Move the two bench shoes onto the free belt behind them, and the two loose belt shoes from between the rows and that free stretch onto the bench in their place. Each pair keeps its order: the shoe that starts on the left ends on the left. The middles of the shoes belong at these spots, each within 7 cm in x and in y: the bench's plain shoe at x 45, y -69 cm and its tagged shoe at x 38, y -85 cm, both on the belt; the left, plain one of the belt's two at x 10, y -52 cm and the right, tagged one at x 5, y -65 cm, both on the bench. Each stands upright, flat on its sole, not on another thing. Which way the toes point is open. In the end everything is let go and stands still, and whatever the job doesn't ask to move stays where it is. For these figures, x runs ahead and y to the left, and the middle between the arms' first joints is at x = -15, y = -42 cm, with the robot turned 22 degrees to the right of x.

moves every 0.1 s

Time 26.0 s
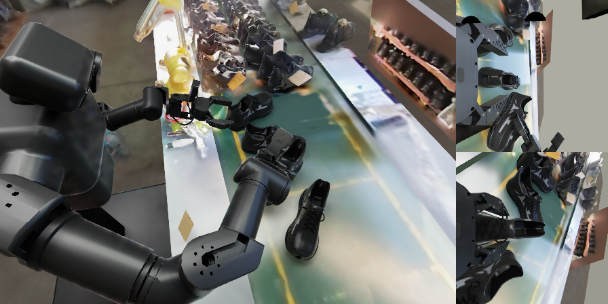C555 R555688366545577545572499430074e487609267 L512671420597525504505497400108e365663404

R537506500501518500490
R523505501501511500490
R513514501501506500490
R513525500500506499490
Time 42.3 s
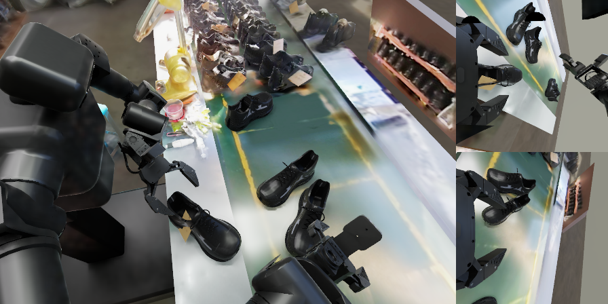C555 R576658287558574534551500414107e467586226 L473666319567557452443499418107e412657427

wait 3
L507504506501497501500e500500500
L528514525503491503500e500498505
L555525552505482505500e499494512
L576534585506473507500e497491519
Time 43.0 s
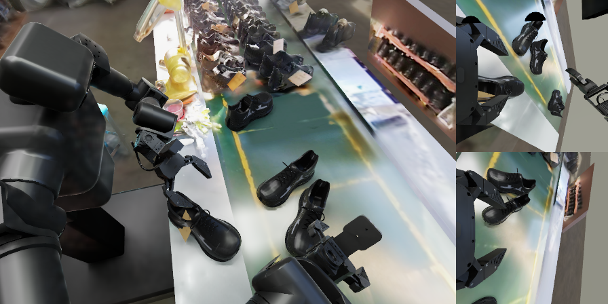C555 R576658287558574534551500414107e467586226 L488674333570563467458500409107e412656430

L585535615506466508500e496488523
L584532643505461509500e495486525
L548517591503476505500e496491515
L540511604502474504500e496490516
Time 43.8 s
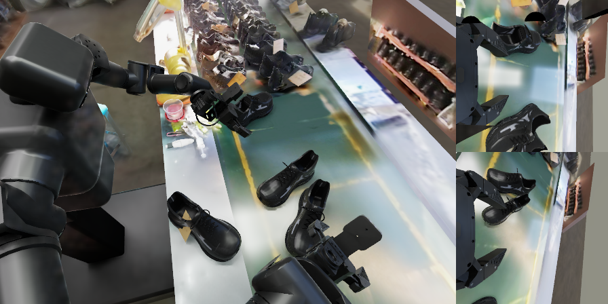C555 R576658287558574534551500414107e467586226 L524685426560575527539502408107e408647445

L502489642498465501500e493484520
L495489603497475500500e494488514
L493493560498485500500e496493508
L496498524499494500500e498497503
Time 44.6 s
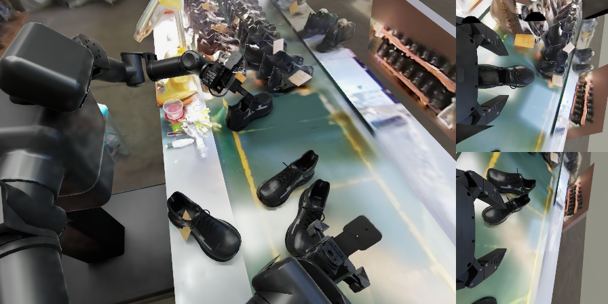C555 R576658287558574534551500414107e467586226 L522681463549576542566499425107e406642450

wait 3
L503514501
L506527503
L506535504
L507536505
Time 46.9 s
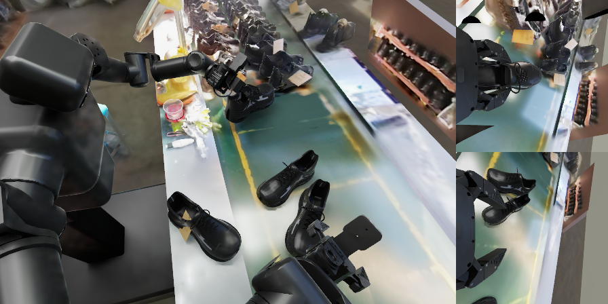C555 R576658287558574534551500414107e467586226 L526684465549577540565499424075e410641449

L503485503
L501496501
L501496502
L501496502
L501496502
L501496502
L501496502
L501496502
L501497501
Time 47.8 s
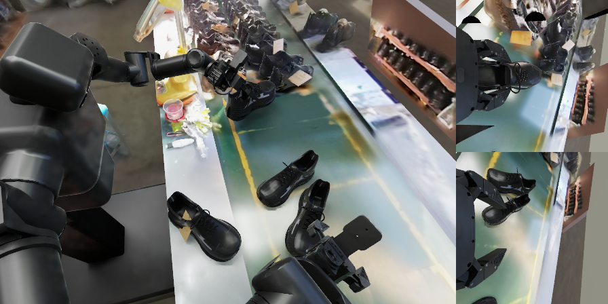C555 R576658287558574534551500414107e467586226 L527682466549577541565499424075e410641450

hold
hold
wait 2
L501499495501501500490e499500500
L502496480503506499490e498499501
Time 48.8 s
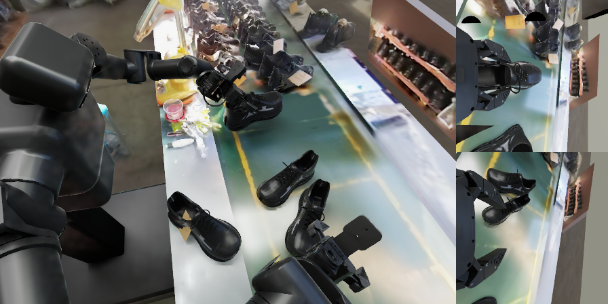C555 R576658287558574534551500414107e467586226 L526678438562572531540504408075e407639452

L465507393504531501490e490496506
L450510388502532502490e490495507
L435511390500532503490e489495507
L424509396498532504490e489495506
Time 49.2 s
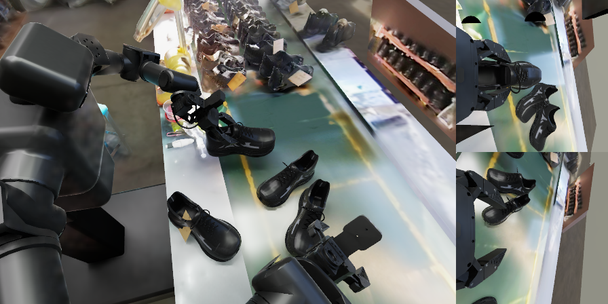C555 R576658287558574534551500414107e467586226 L506681394569573503496507400075e403637455

L417506408497529505490e489495506
L418503423496525505490e491495505
L426500439496521505490e491496504
L441498457496516504490e493497503
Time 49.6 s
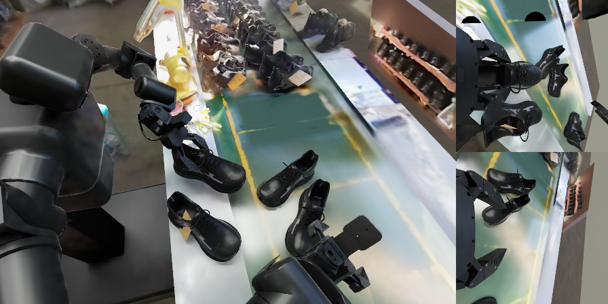C555 R576658287558574534551500414107e467586226 L477681366561576477464501407075e400635457

L463498475497510503490e495498502
L483501490499504502490e498500500
L494502496
L497502498
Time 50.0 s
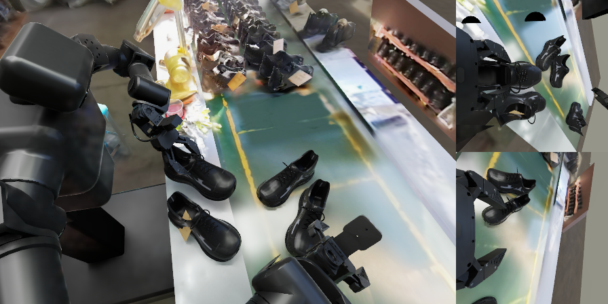C555 R576658287558574534551500414107e467586226 L471680361559576473459499409075e399635457

L497502498
L498502499
L498502499
L498502499
L498502499
L498502499
L498501499
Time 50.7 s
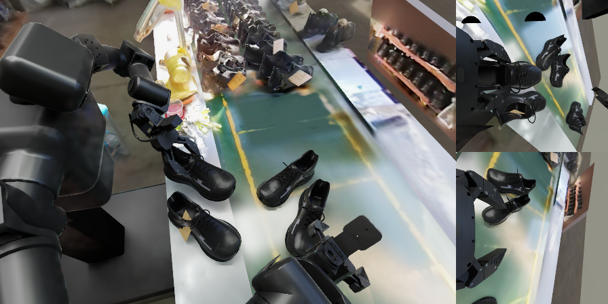C555 R576658287558574534551500414107e467586226 L470680361558577472458499409075e399635457

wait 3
L499510499
L499519500
L498524499
L498524500
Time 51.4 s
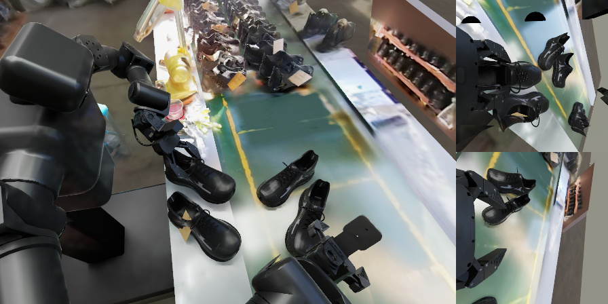C555 R576658287558574534551500414107e467586226 L471687361559576473458499409075e396636457

L498523499
L498522499
L498513499
L499505499
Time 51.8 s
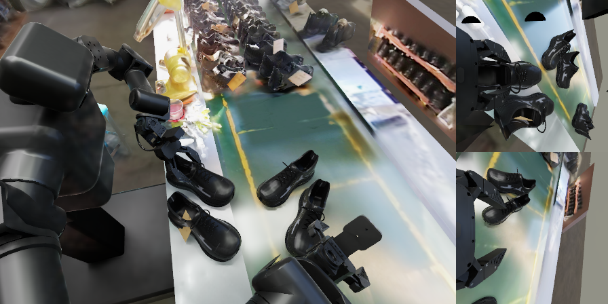C555 R576658287558574534551500414107e467586226 L470694361558577473458499409075e394637456

L500500499499500500526
L500499499500500500526
L500499500500500500524
L500500500500500500513
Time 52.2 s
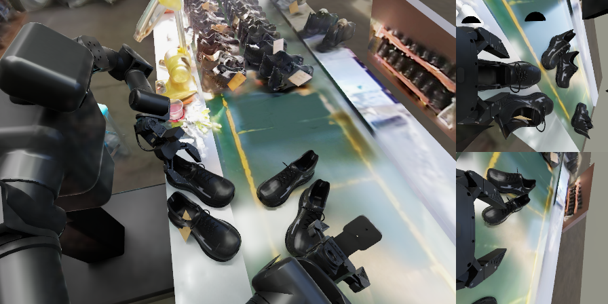C555 R576658287558574534551500414107e467586226 L470694361558577472458499409099e395637456

L498486502500500500506
L496472503
L497456504500500499506
L497449504500500498505
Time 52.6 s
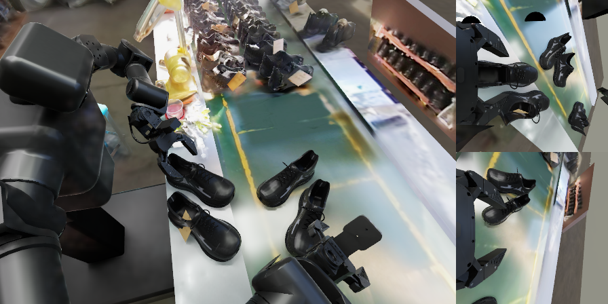C555 R576658287558574534551500414107e467586226 L467681362557577472459497409103e397634458

L500445503501500497505
L501445502
L504465500
L505487501
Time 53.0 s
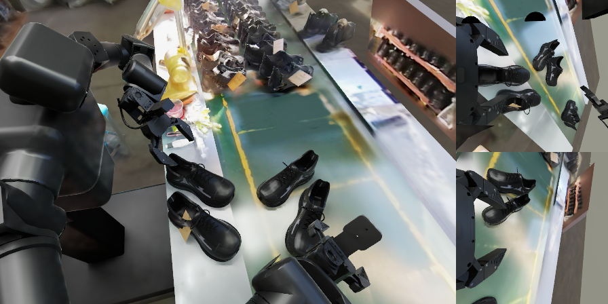C555 R576658287558574534551500414107e467586226 L467665362559576473459499409107e403630459

hold
hold
hold
hold
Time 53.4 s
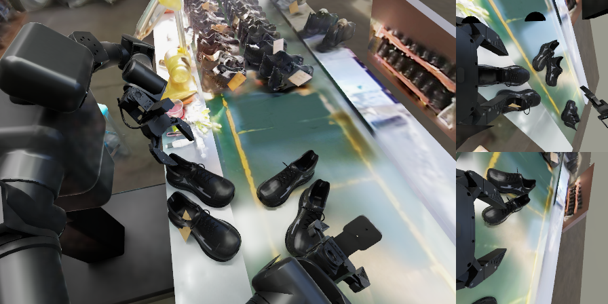C555 R576658287558574534551500414107e467586226 L467665362559576473459499409107e403630459

hold
hold
hold
hold
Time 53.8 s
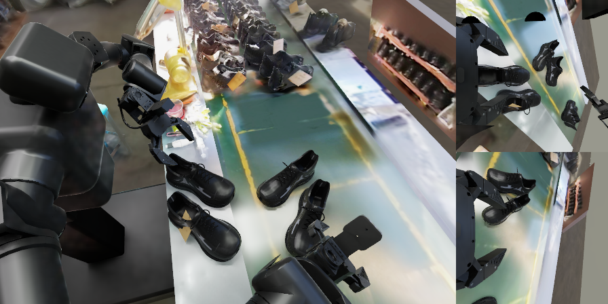C555 R576658287558574534551500414107e467586226 L467665362559576473459499409107e403630459

hold
hold
hold
hold
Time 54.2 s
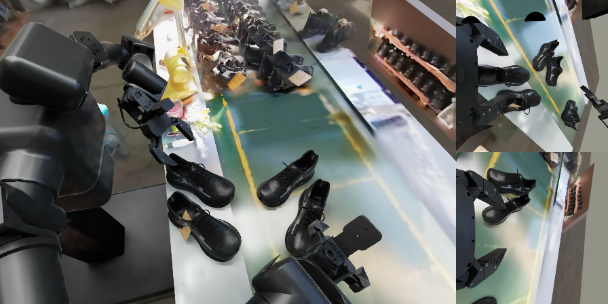C555 R576658287558574534551500414107e467586226 L467665362559576473459499409107e403630459

done
